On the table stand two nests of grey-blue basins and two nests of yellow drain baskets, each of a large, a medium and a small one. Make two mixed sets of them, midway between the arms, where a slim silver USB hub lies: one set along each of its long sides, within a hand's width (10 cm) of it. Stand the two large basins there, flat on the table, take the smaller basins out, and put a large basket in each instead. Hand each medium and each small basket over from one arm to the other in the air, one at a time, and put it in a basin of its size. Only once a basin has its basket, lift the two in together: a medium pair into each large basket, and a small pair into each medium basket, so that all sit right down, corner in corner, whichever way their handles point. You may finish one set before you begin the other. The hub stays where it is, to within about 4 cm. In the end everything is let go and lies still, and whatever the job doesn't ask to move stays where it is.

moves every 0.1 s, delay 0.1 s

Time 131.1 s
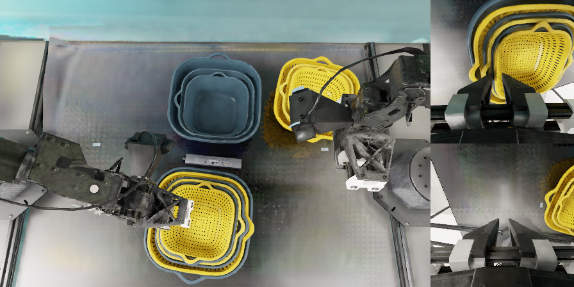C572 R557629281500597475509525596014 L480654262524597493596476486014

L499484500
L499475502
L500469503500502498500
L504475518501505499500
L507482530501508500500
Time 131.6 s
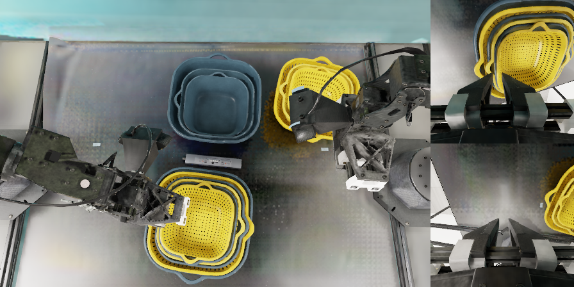C572 R557629281500597475509525596014 L478649263522597494596478483014

L508486531500506500500
L509489532500506500500
L510491533501508501500
L511493535501508501500
L511496538502508502500
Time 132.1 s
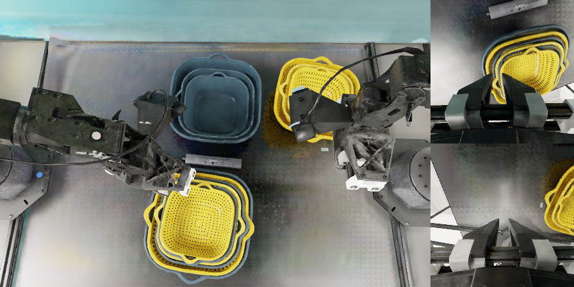C572 R557629281500597475509525596014 L480646278518598493594481470014

L512496539502509501500
L512497540502509501500
L509496526501505500500
L509496526501505501500
L511496530502508501500
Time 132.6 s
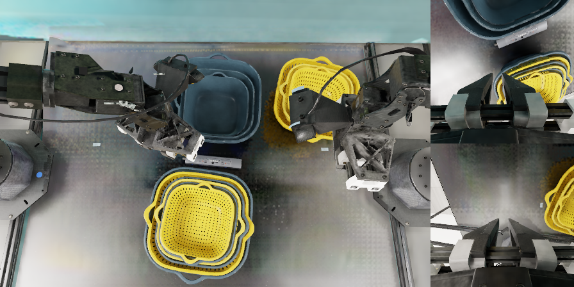C572 R557629281500597475509525596014 L483647294513599494590485458014

L511497538503509501500
L509496528502505500500
L509496527502506500500
L511496532503509500500
L512497540503509501500
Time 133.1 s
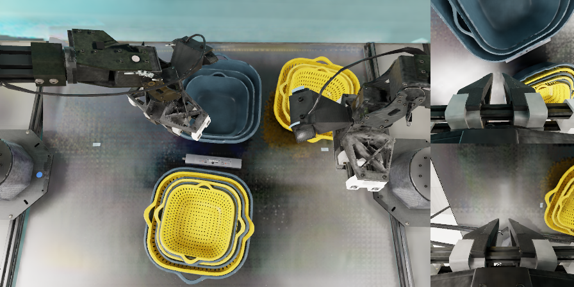C572 R557629281500597475509525596014 L485647307509599495584489447014

L508496529503505500500
L508496528503505500500
L511495532503508500500
L512496540503510500500
L509495530503505499500
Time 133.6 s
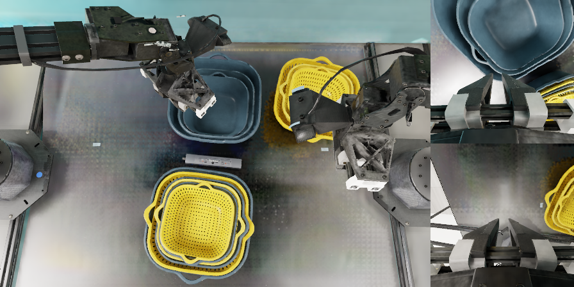C572 R557629281500597475509525596014 L488648321506600498577494436014

L508496528503505499500
L510497526503507499500
L510498527503507500500
L508496525503504499500
L507496520503504499500
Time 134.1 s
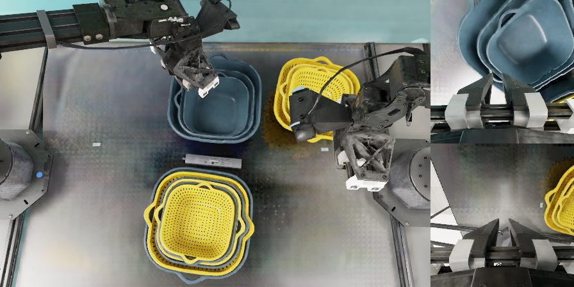C572 R557629281500597475509525596014 L490650333504600500570497429014

L507497516502504499500
L507498513502503499500
L506497511502502498500
L506495509502502498500
L506496507502501498500
